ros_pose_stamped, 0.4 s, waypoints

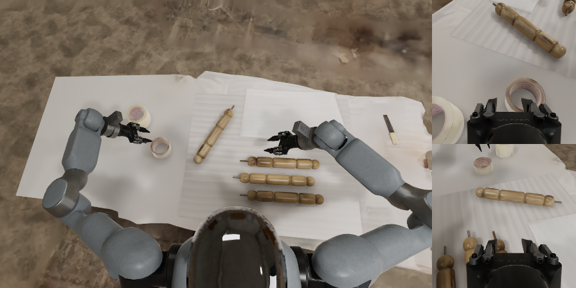R 473 -131 184, 22 61 -76, 94 -34 0, 46. L 555 399 98, 20 -54 -82, -94 -34 0, 47. Camera -1 0 1277, 40 7 -91, 3 -100 -6
right_pose: {position: {x: 0.4733, y: -0.1305, z: 0.1839}, orientation: {x: -0.770, y: -0.538, z: -0.282, w: 0.197}}
right_gripper: {position: 0.0464}
left_pose: {position: {x: 0.5548, y: 0.3992, z: 0.0978}, orientation: {x: 0.781, y: -0.547, z: 0.246, w: 0.172}}
left_gripper: {position: 0.0474}

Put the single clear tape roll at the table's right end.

right_pose: {position: {x: 0.4731, y: -0.1304, z: 0.1839}, orientation: {x: -0.770, y: -0.538, z: -0.282, w: 0.197}}
right_gripper: {position: 0.0456}
left_pose: {position: {x: 0.5665, y: 0.3684, z: 0.0515}, orientation: {x: 0.782, y: -0.547, z: 0.245, w: 0.172}}
left_gripper: {position: 0.0464}
